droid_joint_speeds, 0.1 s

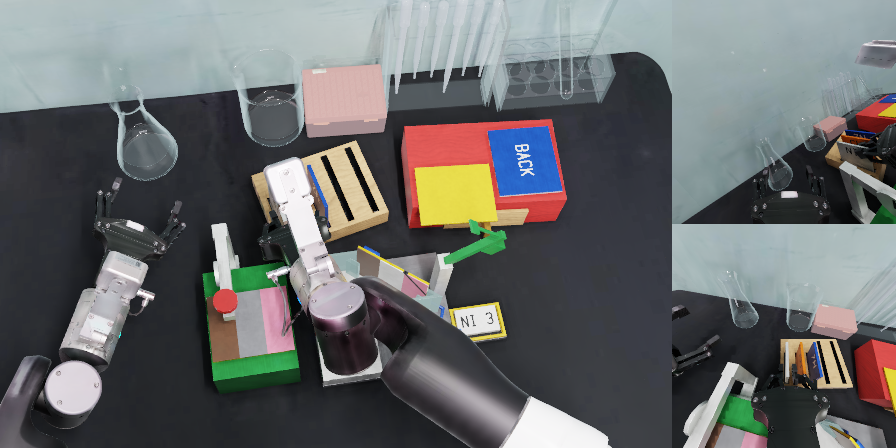R joints 40 4 -57 -74 55 30 -42, 570 81 84, 79 26 -56, 32 -95 0, 15. L joints -11 35 25 -81 -15 -8 2, 579 251 128, 96 -26 -8, -27 -89 -36, 69. Camera 96 35 1084, 42 -2 -91, -4 -100 0

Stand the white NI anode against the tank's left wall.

[0.08, 0.05, -0.11, 0.00, 0.11, -0.05, -0.05, 0.77, 0.00, 0.00, 0.00, 0.00, 0.00, 0.00, 0.00, 0.00]
